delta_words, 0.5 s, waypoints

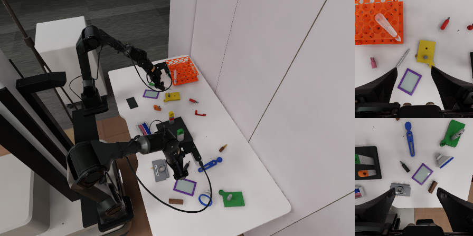R 3 809 395, 16 98 6, 35 0 -94, 99. L -96 862 954, 36 91 19, 31 8 -95, 80. Camera 959, 0 78 63, 100 0 0

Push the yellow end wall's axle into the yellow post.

R right 0 L right 24 down 39 near 27 tipnear 1 cw 11 tipright 18 close 1
